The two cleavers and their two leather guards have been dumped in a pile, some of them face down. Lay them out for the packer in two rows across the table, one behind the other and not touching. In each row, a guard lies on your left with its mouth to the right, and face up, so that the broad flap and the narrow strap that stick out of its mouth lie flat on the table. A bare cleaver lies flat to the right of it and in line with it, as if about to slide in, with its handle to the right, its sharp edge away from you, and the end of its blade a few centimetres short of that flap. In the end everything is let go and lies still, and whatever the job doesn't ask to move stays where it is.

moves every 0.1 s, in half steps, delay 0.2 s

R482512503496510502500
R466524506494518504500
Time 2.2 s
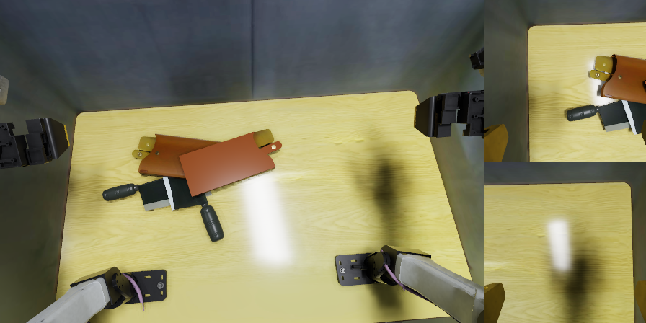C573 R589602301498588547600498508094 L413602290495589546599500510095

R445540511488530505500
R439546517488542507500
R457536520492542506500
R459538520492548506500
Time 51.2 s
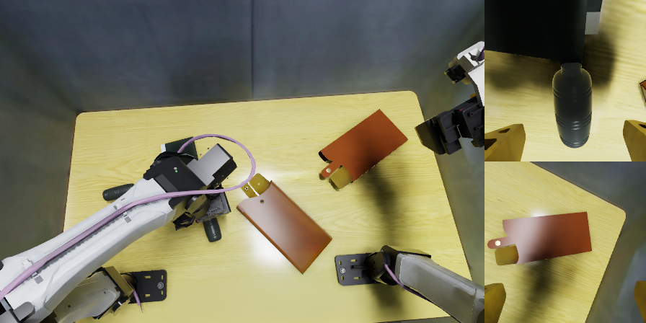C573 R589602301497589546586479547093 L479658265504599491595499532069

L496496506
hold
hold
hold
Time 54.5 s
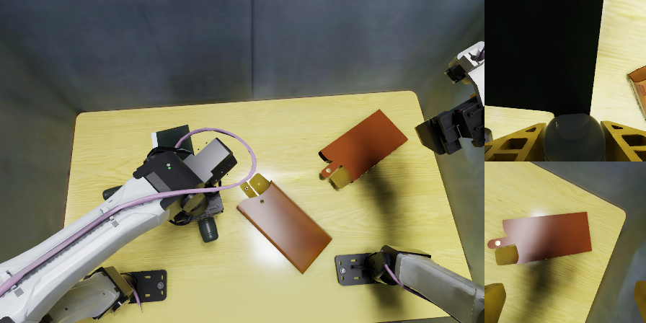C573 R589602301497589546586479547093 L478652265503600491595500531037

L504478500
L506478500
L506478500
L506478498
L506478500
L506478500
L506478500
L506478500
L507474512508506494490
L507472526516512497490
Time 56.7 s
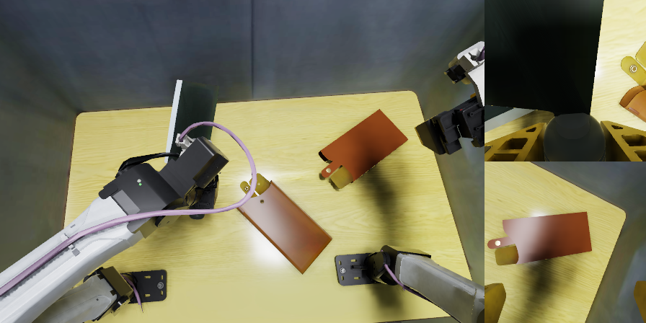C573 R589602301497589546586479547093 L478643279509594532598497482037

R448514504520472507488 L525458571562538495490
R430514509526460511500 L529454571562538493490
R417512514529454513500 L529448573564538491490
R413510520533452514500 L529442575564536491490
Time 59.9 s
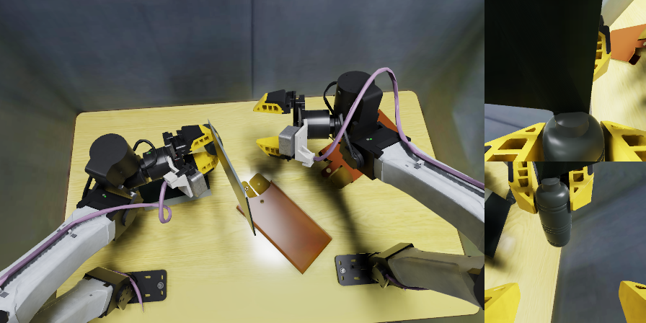C573 R506624305402518503488421559072 L489623296593508537515581444037

R474498491512482507500 L500474496522506491490
R474500491510482506500 L500474496522506491490
R472502493510482506500 L500476496520506493490
R472506493508482504500 L500478498520504493490
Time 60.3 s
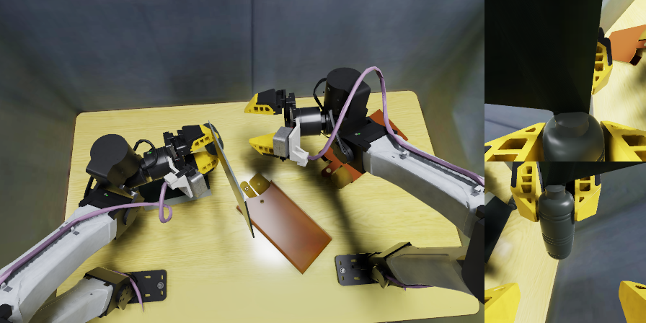C573 R503624305401516497485417554072 L490623296593507536515582445037

R472506493510482504500 L500478498520504493490
R478504493508486504500 L498478498520504493490
R484504491504490502500 L500476498520504491490
R488504491502492502500 L500472498520504491490
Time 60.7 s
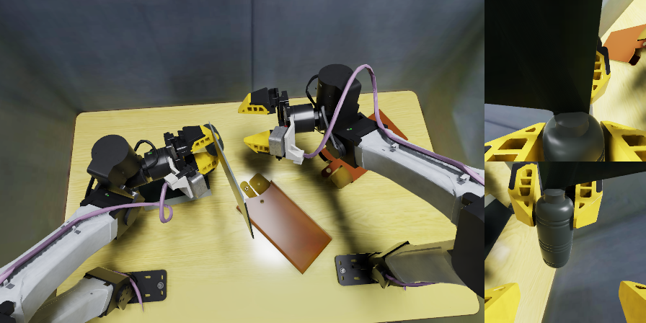C573 R500625305401514492484415549072 L490624296593508536514582444037

R490504492502494502500 L500472498520504491490
R490504492500494502500 L500470498520504491490
R490504492500494500500 L500470498520504491490
R490506492498494500500 L498472498518504493490
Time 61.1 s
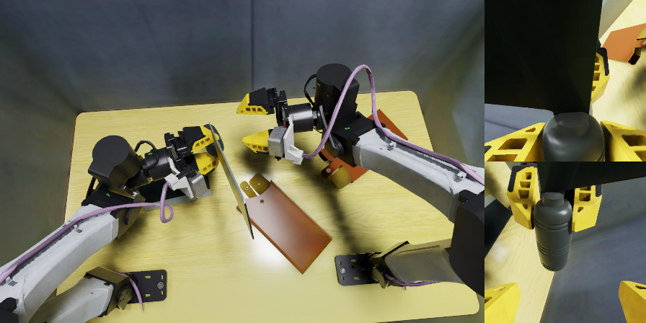C573 R500624305401514492484414548072 L490624296593507536515582445037

R490506492498494500500 L498474498518504493490
R490506492498494500500 L500474498518504493490
R490506492498494500500 L500474496518504493490
R490506492498494500500 L500474496518504493490
R490506492498494500500 L500474498518504493490
R490506492498494500500 L500474498518504493490
R492506494 L500474496518504493490
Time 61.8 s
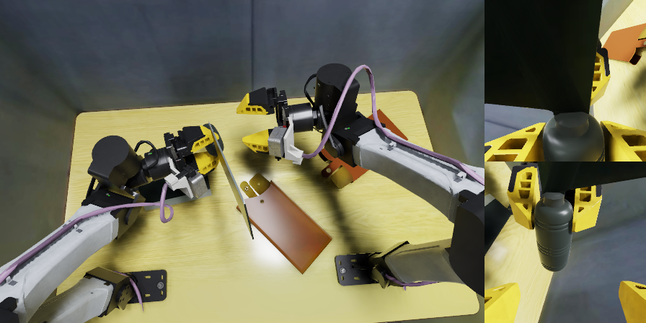C573 R500624305401513491484414548072 L490624296593507536515583445037

R494506498 L500474496518504493490
R498504500 L500474496518504493490
L500474498518504493490
L500474496518504493490
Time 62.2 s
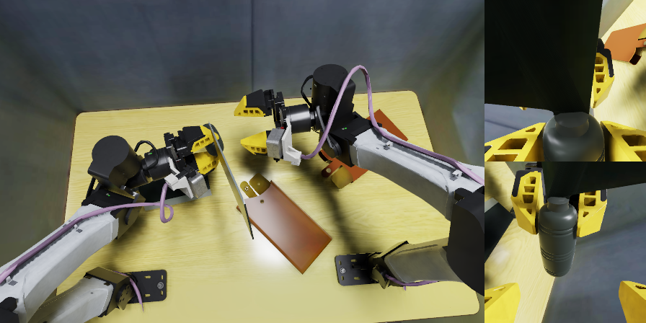C573 R499625304402513489483414548072 L490624296593507536515583445037

L500474498518504493490
L498474498518504493490
L498472498518504493490
L500474498516502493490
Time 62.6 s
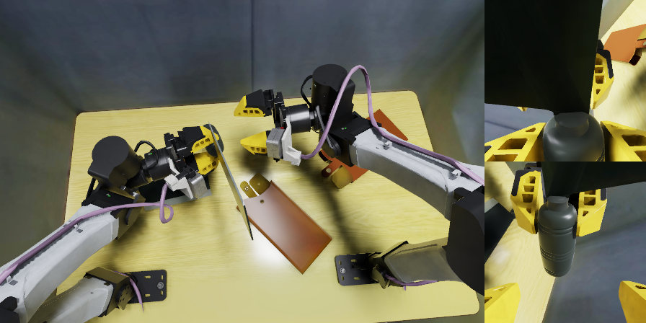C573 R499625304402513489483414548072 L490624295593507535515583446037

L500474500516502493490
L500474500516502493490
L500472500516502493490
L500472500516502493490
R488506501 L500474500516502493490
R476512501496500502500 L500472500516502493490
R460518500 L500472500516502493490
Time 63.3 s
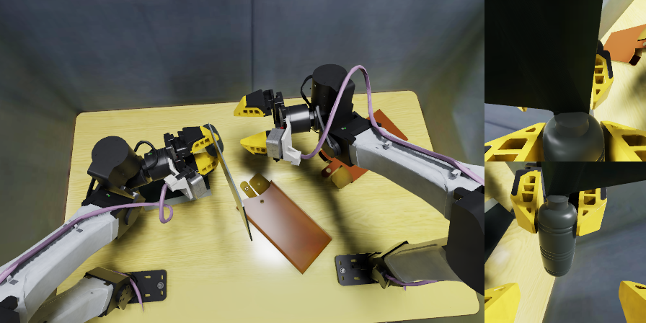C573 R499625304402513488483414548072 L489624295593507535515583446037

R450518504494502502500 L500474500516502493490
R464508508496504502500 L500472500516502493490
R465500512498506502500 L500474500516502493490
R469498513500508502500 L500474500516502493490
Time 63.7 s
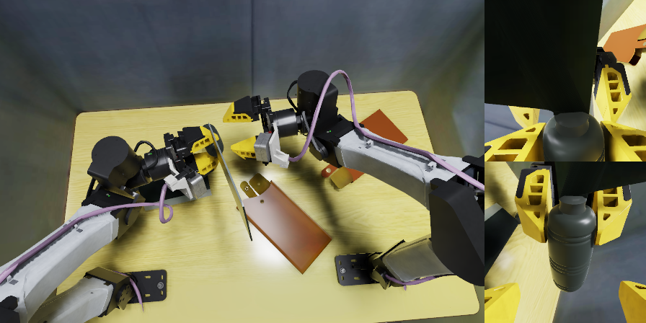C573 R491630302402513484481416550072 L490624295593507535515583446037

R471498511500508502500 L500472500516502493490
R474502507500508502490 L500474500516502493490
R478502509500508502490 L500474500516502493490
R479498511500508502495 L500474500516502493490
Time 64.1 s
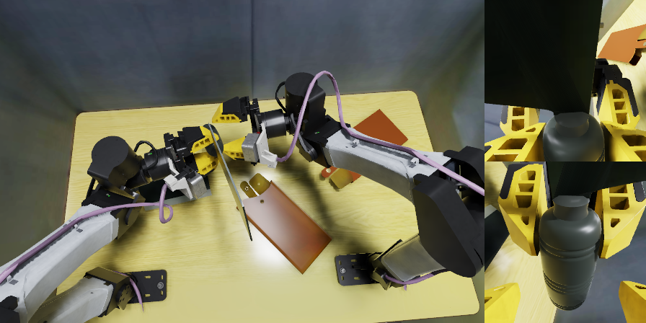C573 R487630302402513485481416550067 L490624295593506535515583446037

R479498511500506502500 L500474500516502493490
R486496509500506502500 L500474500516502493490
R486498509500506500491 L500474500516502493490
R486498507500506500491 L500476498514502495490
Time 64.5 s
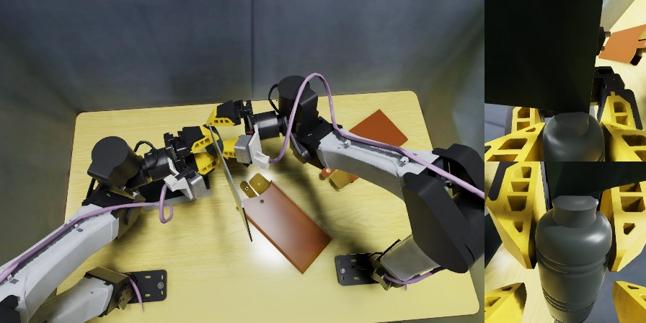C573 R484630302402512485482415550062 L490624295593506535515583447037

R486498507500506500495 L500478500512502495490
R490502508498506500500 L498480500508500496490
R496502510498506500500 L498482500508500496490
R498502510498506500500 L498482500508500496490
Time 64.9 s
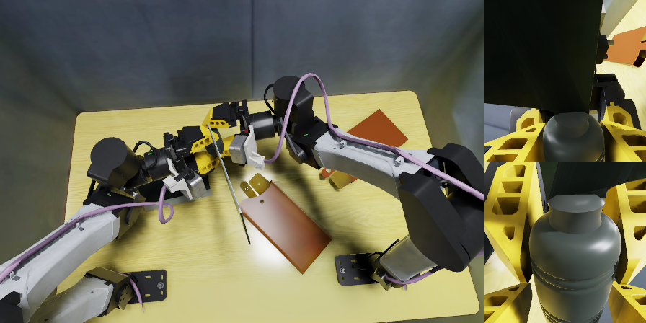C573 R482630302402512485482415550054 L490623295594504534515585449037

R500498510 L498482500508500496490
R500496510 L500482500508500496490
R500498510 L500482500508500496490
R500498510 L500482502508500496490
R500498510 L500482500508500496490
R500498510 L500482500508500496490
R500498510 L500482502508500496490
R500498508 L500482500508500496490
R500498506 L500482500508500496490
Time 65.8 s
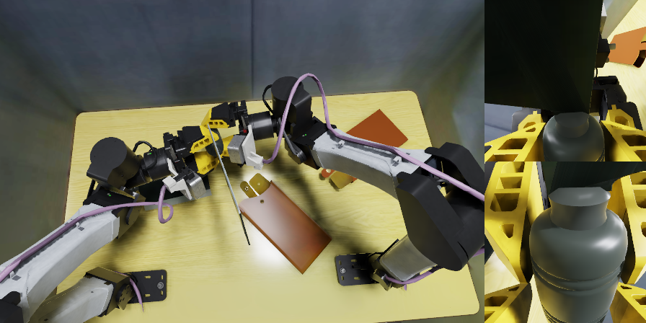C573 R481631302402512486482416551054 L490623295594504534515585449037

L500482502508500496490
L500482502508500496490
L500482502508500496490
L498482502508500496490
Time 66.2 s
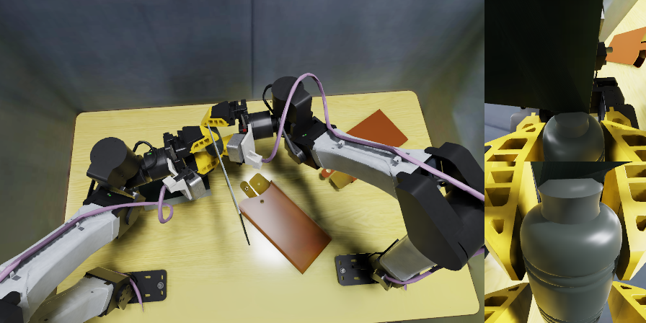C573 R481630303401512488483416551054 L490623295594504534515585449036

L498482502508500496490
L500484502506500496490
L500486500506498496490
R502500500500500500460 L500488500506498498490
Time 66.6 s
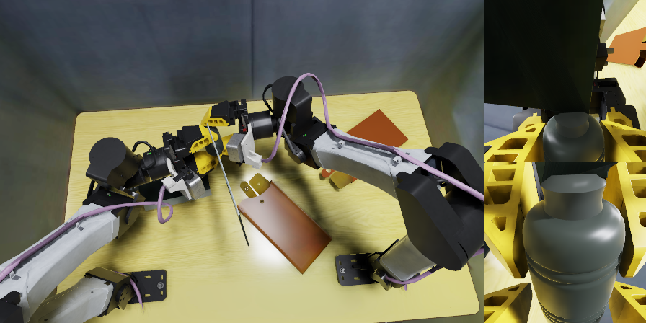C573 R481630303401512488483416551054 L489622295594503534515585450036

R502498500500500500460 L500488502
R502502498498500500465 L500490502506498498490
R502502498498500500464 L500494502506498498490
R502502498498500500464 L500494502506498498524
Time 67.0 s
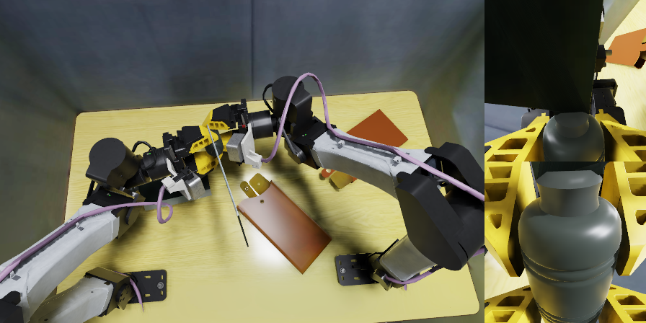C573 R481630303401512488484415551036 L490622295594503534515585449036

L500494502506498498524
R506490498 L490502498506498498524
R512472497 L480522495
R522456497500498500490 L459536486496498502505
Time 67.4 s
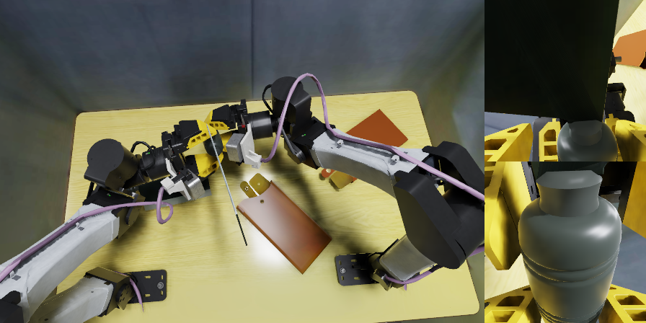C573 R481631303401513488483416552036 L489620295594500534517587454060

R528440497502498500490 L443544481494498502500
R540432498504502496490 L431540475490498502500
R546426500506506494490 L427528467488498499500
R546438500505510484490 L433510467482492497500
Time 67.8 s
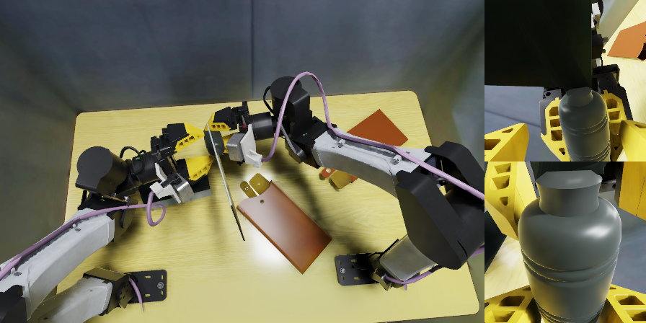C573 R484633304402518489479420557036 L480625294593500537518587454064

R546460504501516476490 L439506471474488495500
R546482506496520468490 L449504480462480492509
R548496506494524462490 L452512490450472492509
R550500508492524460490 L456520496440468489516
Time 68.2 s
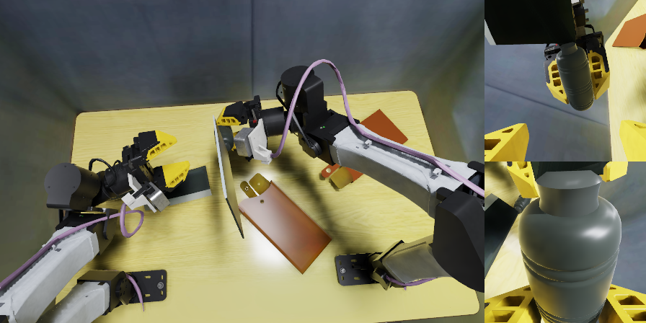C573 R490630305405529496474425560036 L469621290589498545524587456068

R550496508494524460490 L454526504434462489512
R550492508494524460490 L447532514431458487513
R552490506494524460490 L445528515431454487508
R552488506494524462490 L443522515433454487500
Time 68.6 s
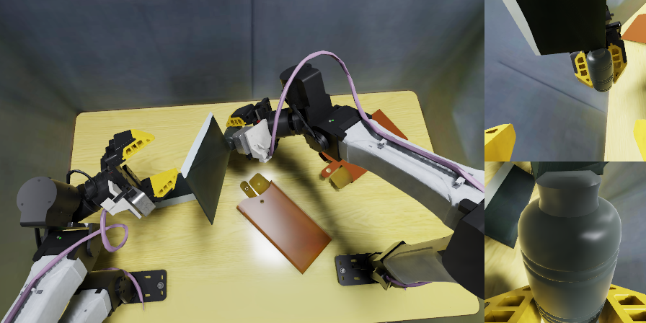C573 R497637307415553505466438570036 L463617288582502557535578448087

R550486504494524462490 L443522511435454487500
R546486502494522464490 L443524509435454487500
R544486502494524466490 L444528507435454487500
R542492502492524466490 L444528503437454487500
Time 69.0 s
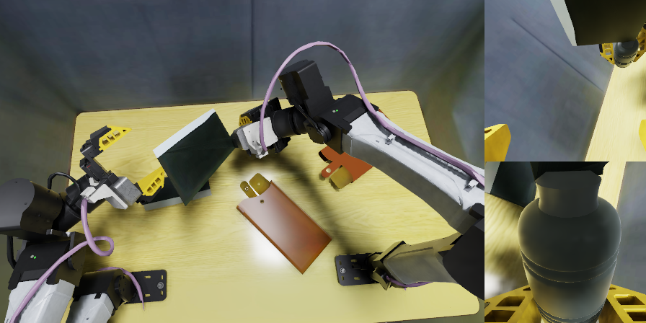C573 R505642309432572512463451579036 L455614290568510572551564442091

R540500500488524465490 L442526501437454487500
R536506500488522465490 L442524497439454487500
R536512500486522463490 L442522495441454487500
R538514498486524463490 L442522493441454487500
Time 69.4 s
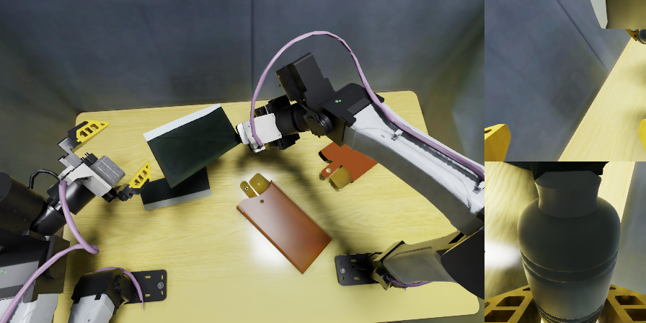C573 R511643311449585517465462585036 L447611292554523581566548443091

R538512498486524463490 L442522489443454487500
R540510498486524463490 L440524489441452487500
R540510500486524463490 L443526487441452487500
R540510498486524463490 L443522485442454489500
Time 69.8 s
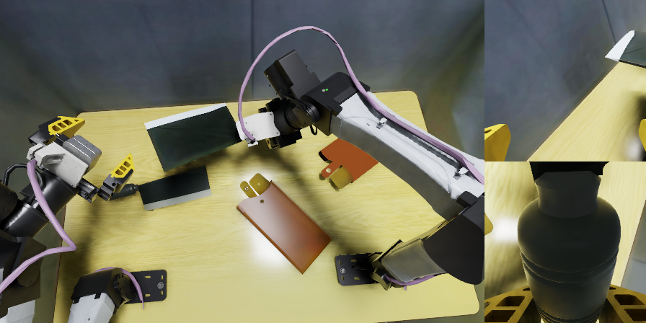C573 R517648312471594516469475592036 L440607292538536585580534450091

R542512494484524461490 L443522481442454489500
R544510492484524461490 L441520479444454489500
R545510490484524461490 L443520475444454489500
R547512490484524461490 L445520473444454489500
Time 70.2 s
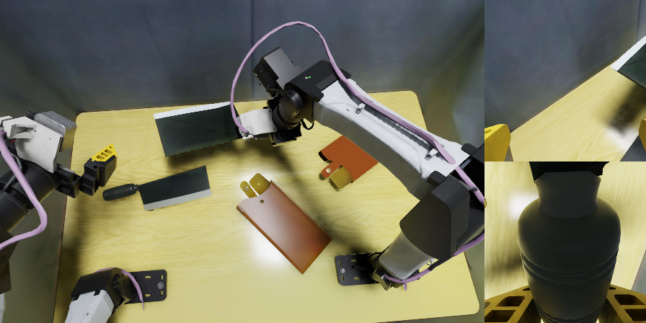C573 R523653315492599512478486597036 L432604294523552582590520462091

R547514488484522461490 L445518471444454489500
R543522486486518465490 L445514469444454489500
R539526484485516469490 L445516467444454489500
R533528480487512475490 L454518464446458489500
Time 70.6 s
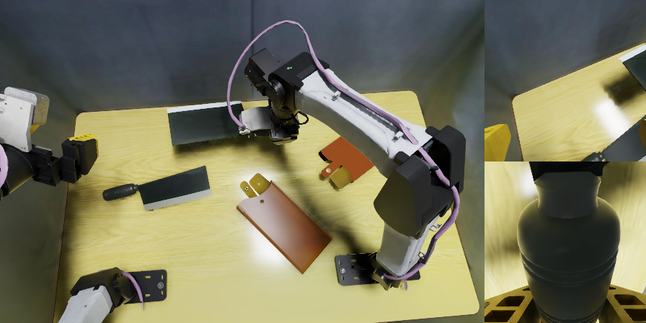C573 R527658317510599507489495599036 L423602295510567574597509479091

R523524483491506484490 L462522460452464492500
R517518485492502490490 L470522459456470494500
R513512485494500492490 L478522461462476494500
R513516483494500494490 L482520463466480494500
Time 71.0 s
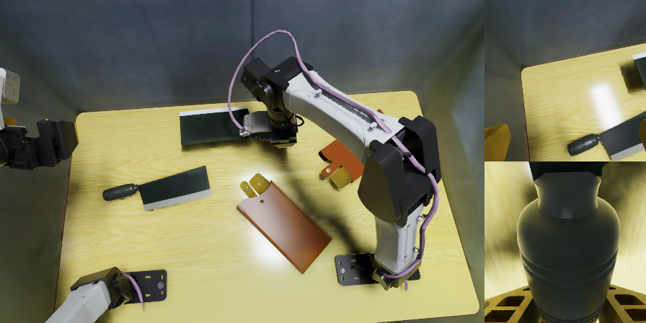C573 R530664316519598503494498600036 L417600295501578563600502496091

R513518481492498494490 L486520465470484497500
R511518480492498494490 L488518467472486497500
R511516482492496496490 L487516469474486497500
R511514482492496496490 L487516469476486497500
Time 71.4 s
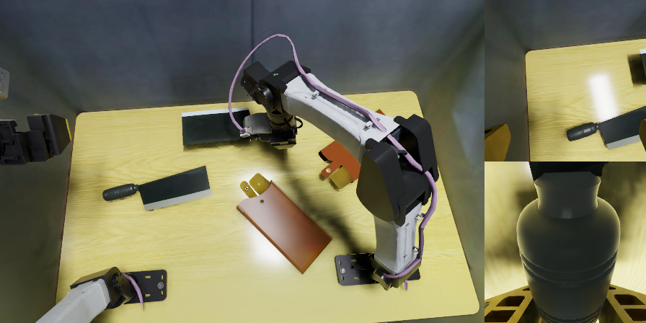C573 R531667316520598503496498600036 L414600294498583556600500504091

R511512480492496496490 L489516469476488499500
R511506482492496496490 L493516472478492499500
R511502482492496496490 L497516474482494499500
R511498480492496496490 L499518474482496499500
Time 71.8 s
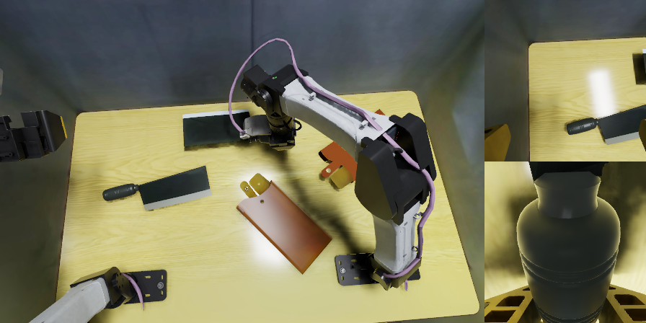C573 R531669317520598503496498600036 L413599294496585553600500508091

R511498480492496496490 L499518472484498499500
R511498480492496496490 L499518474484498499500
R511496478492496496490 L499516474484498499500
R511496478492496496490 L499516474484498499500
